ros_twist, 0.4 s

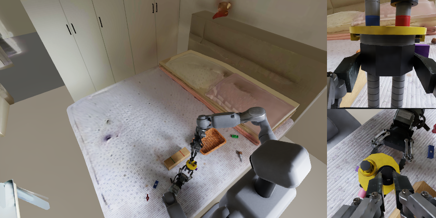R 428 -36 276, -31 49 -82, 65 74 20, 16. L 414 -10 167, 31 -95 3, -94 -31 -15, 64. Camera 41 520 1495, 56 -40 -73, -58 -81 0

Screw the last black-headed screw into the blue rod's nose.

right_twist: {linear: {x: 0.000, y: 0.000, z: -0.002}, angular: {x: 0.00, y: 0.00, z: 0.00}}
right_gripper: {position: 0.033}
left_twist: {linear: {x: 0.000, y: 0.000, z: 0.000}, angular: {x: 0.00, y: 0.00, z: 0.00}}
left_gripper: {position: 0.045}
